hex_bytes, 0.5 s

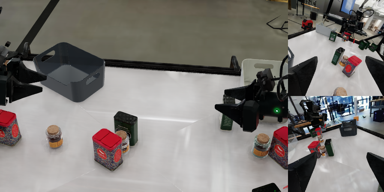R 190 651 766, -91 18 38, 41 21 89, 80. L -256 646 823, 99 16 4, 9 -31 -95, 78. Camera 817, 0 64 77, 100 0 0

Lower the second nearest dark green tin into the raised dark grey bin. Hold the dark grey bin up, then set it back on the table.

7A08F07F34B65F59D300086550277CA7460C737260
